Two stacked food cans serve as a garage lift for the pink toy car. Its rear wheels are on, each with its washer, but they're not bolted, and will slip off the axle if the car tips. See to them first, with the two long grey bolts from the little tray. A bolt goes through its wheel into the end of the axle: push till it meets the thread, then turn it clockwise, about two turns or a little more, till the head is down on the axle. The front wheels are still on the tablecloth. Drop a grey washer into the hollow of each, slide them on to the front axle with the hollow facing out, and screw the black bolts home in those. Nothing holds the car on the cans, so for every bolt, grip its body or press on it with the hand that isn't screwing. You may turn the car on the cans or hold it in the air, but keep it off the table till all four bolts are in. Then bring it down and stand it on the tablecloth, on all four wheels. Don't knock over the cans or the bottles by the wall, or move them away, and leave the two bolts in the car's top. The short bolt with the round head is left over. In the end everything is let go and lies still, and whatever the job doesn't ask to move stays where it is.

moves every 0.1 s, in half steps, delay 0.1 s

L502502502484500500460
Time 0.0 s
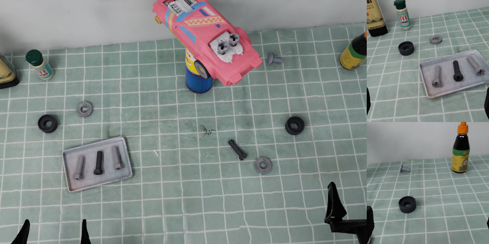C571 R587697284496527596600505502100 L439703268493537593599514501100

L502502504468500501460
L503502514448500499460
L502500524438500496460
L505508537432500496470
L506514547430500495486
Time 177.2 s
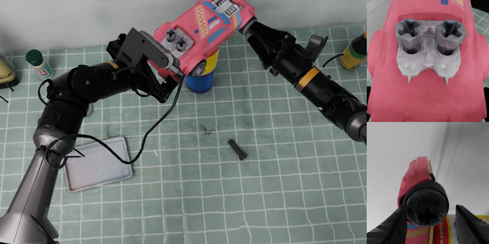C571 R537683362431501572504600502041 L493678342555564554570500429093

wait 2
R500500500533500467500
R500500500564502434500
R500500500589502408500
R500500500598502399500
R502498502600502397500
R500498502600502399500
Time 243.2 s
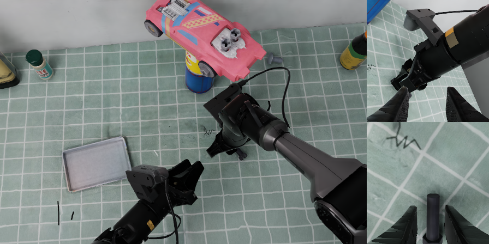C571 R531734315506600501580494559023 L507701296564527572562426473031

R504526504
R504518502
R504512502
R506508503
R506506503
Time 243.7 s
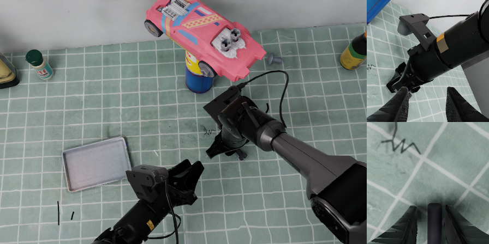C571 R531737315506600501581495559023 L507701296564527572562426473031

R506506503
R504506500
R504506500502500500477
R502502500502500500477
R502500502502500500490
R502500502500500500490
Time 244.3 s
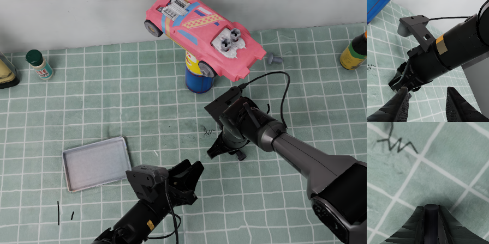C571 R531738316505600502581495559011 L507701296564527572562426473031

R500500500500500500490
R498474500
R496450498
R491430491499520510490
R487418487498540522490
R481434484495558530490
R480456482491566535490
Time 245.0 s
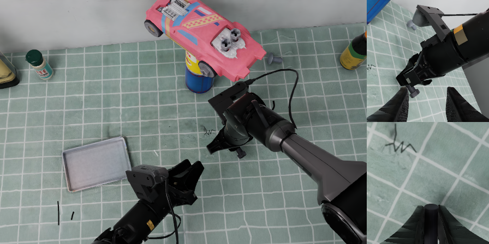C571 R530729316500600503587499548011 L507701296564527572562426473031

R478472480489570535490
R473476483490570537490
R467468487492570537490
R465460489494570540490
R463452488494570542490
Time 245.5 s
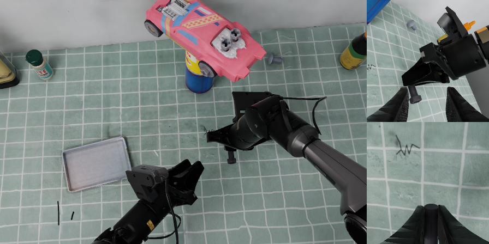C571 R527725312479598502598521502011 L507701296564527572562426473031

R461448488496568542490
R463444490496566544490
R465442491496566544490
R469444489496560542490
R473444489494556540490
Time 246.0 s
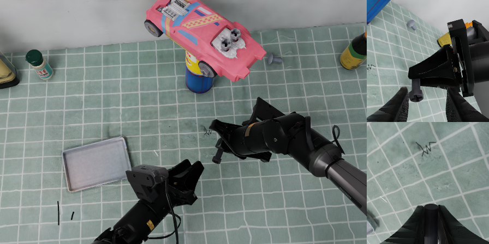C571 R522715310457589517576546454011 L507701296564527572562426473031

R477452490495546534490
R481456490495538530490
R485466493498528524490
R486472495498520520490
R488480497499510512490
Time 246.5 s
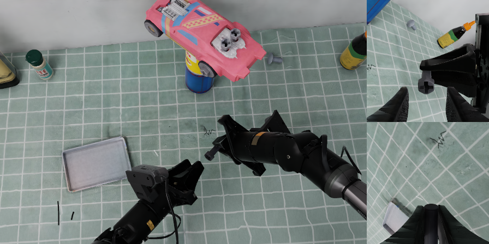C571 R520709308449582527554555436011 L507701296564527572562426473031

R488484497499504508490
R490486495
R490486495
R490488495
R490488495
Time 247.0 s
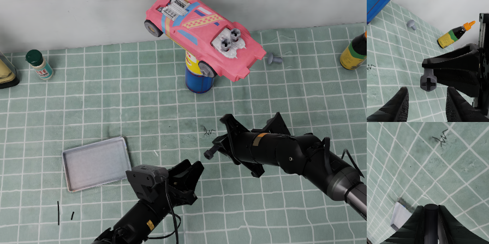C571 R520708308448580529550556434011 L507701296564527572562426473031

R490490497
R494494499
R496496500
R498496502
R498496502
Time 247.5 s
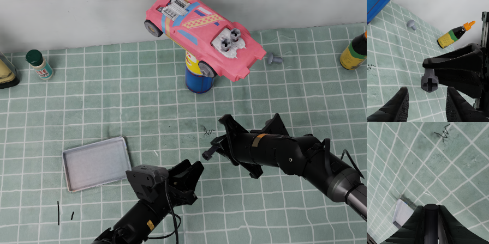C571 R519708308447580529549557434011 L507701296564527572562426473031

hold
hold
hold
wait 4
L511504507504498500500
L521506514506496501500
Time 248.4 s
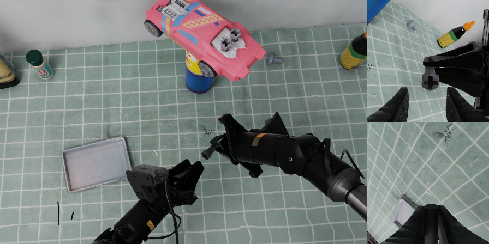C571 R519707308446579529549557434011 L508701296564527572562426473031

L524506518506496501500
L522502524506494501500
L518500524504496498500
L516500524
L516502522
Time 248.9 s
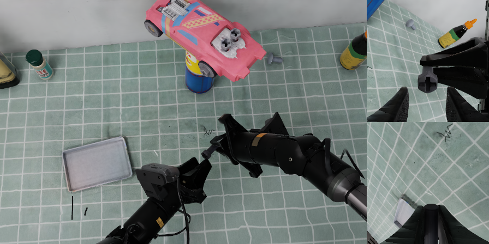C571 R519707308446579529549557434011 L512703297563527573563428471031

L510500517
L508500517
L510500521
L508500519502496498500
L504498516
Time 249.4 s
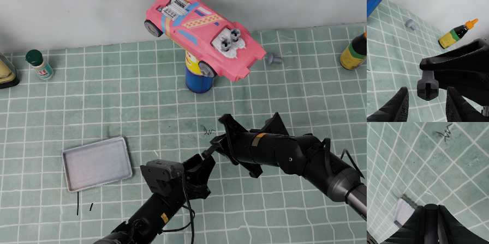C571 R519707308446579529549557434011 L514704299563527573563428471031

L501498512
L501498510
L501498510
L501498510
L501498508
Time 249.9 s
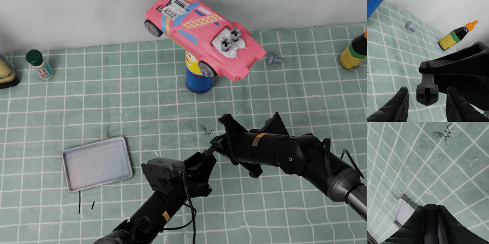C571 R519707308446579529549557434011 L514704300563527573564428472031

L502498504502498498477
L500498502502500498477
L500498502500500500489
L500498500500500500491
L500500500500500500491
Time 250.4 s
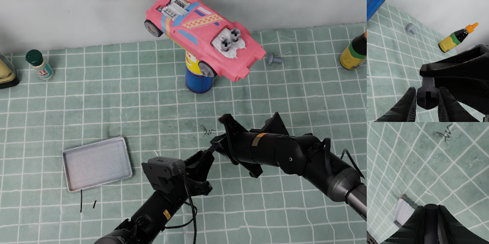C571 R519707308446579529549557434011 L514704301562526574563428472017

L500500500500500500491
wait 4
R500500498500500500520
R500500498500500500520
R500500498500500500516
hold
hold
hold
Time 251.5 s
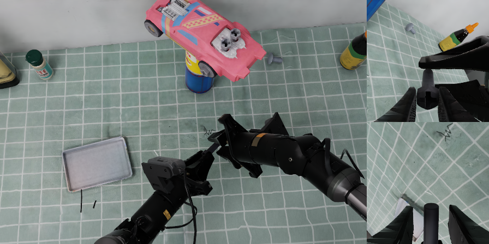C571 R519707308446579529549557434030 L514704301562526574563428472017

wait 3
R514484495
R527464488
R545442492513486493500
R558430501525474486500
R555438517538460479500
R543446530546452476500
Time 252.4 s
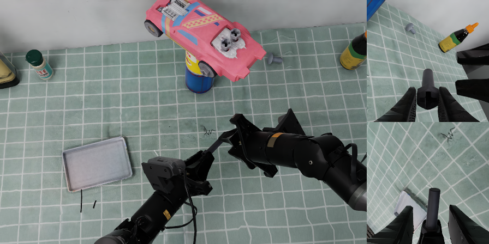C571 R525698306446578530556560443030 L514704301562526574563428472017

R535456537551448473500
R532458541553446473500
R530458543553446471500
R528456545553446471500
R524452546553448473540
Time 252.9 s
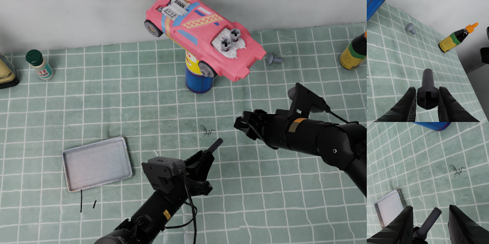C571 R532688314447576537581559494030 L514704301562526574563428472017

R522452548553448473540
R517450550551448473540
R515452552551448471537
R513454555549450470524
R513456557549450472510
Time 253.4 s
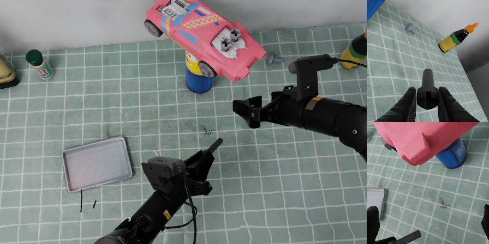C571 R536678324446572544583536542098 L514704301562526574563428472017

R511460555547454474500
R509462551544458476500
R508468543536466481500
R509472537532472483500
R507480529523480488500
